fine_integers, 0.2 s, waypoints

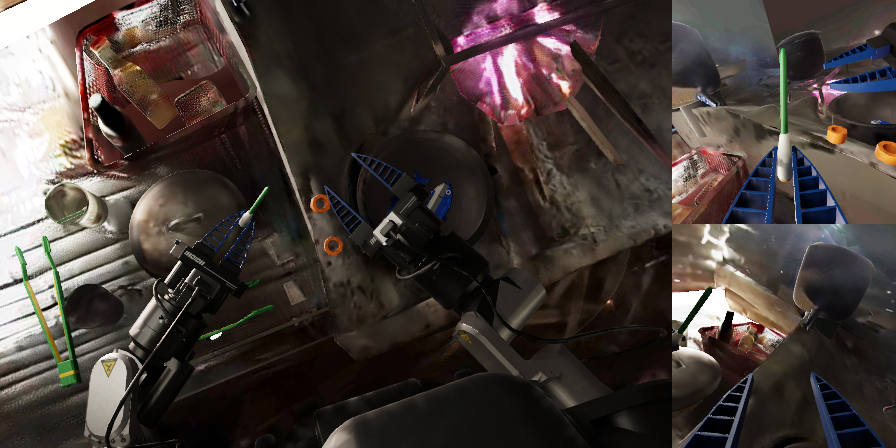R 404 -82 196, 89 46 -5, 45 -83 34, 57. L 398 79 160, 61 -79 2, -77 -60 -22, 13. Camera 183 9 1001, 19 -7 -98, -32 -95 0
40434,-8164,19634,-20233,-8834,-21012,5710,39762,7912,16044,16101,-10272,18378,1344

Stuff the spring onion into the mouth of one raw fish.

39118,-10450,17224,-20086,-12331,-21051,5842,37901,10843,15169,16277,-12778,20015,0
